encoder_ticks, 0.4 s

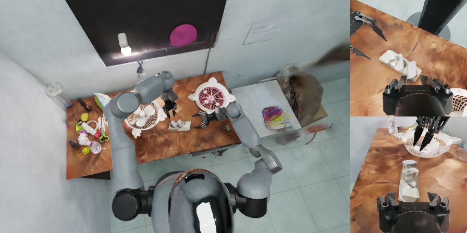R joints -40 55 -6 76 8 -3 -73, 457 -78 67, -1 82 -58, 100 1 1, 81. L joints 147 79 -70 -60 -47 -25 71, 478 67 131, -37 -10 -92, -55 83 13, 34. Camera 48 44 1239, 36 0 -93, -4 -100 -2
1594,2675,1984,2913,2140,2009,1223,81,3726,2946,1247,1364,1517,1761,2861,34

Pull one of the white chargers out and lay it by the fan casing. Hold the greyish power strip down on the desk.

1586,2730,1952,2885,2107,2010,1266,80,3778,2956,1245,1343,1563,1804,2801,34
